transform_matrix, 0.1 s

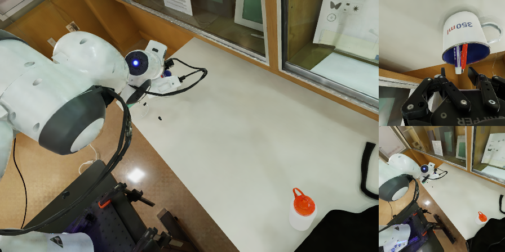R 641 379 122, 37 62 -69, -86 51 -1, 52. Camera 386 -393 700, 17 60 -78, 70 -63 -33
matrix: -0.349 -0.859 0.374 0.641 -0.596 0.511 0.619 0.379 -0.724 -0.007 -0.690 0.122; gripper: 0.052

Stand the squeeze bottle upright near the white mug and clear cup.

matrix: -0.360 -0.867 0.345 0.619 -0.630 0.498 0.596 0.339 -0.689 -0.003 -0.725 0.158; gripper: 0.088
